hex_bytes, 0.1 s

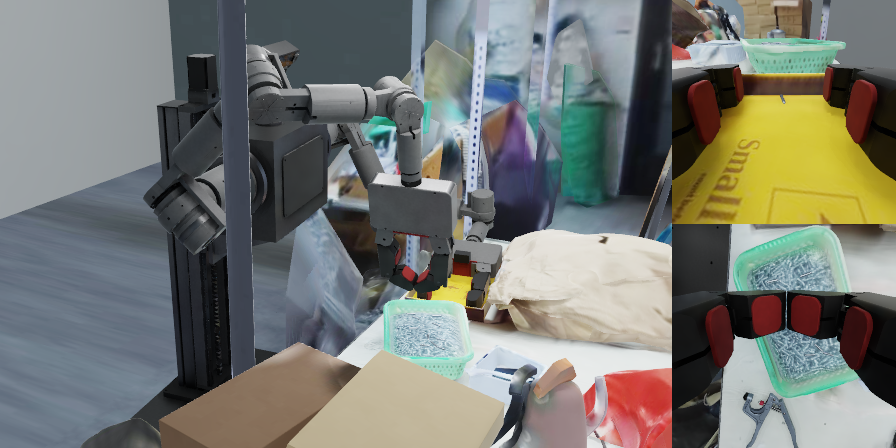R 180 742 1604, 10 96 27, 92 0 -38, 1. L 276 852 1781, -35 12 -93, -93 6 36, 106. Base. Head 0 30. Camera 884, 0 34 94, 100 0 0

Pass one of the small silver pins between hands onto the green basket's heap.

800800800800800800FFF800800800800800800609800800800800800
